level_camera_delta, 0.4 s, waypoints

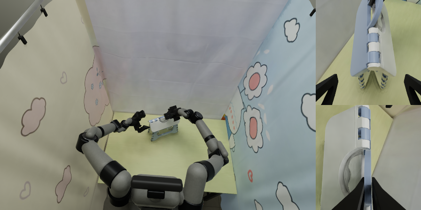R 88 1128 660, -67 72 17, -32 -49 81, 9. L -56 1142 615, 76 57 31, 37 0 -93, 89. Camera 1408, 2 83 56, 100 -3 0

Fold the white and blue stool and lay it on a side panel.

R499499500500500500491 L521520504500501500500
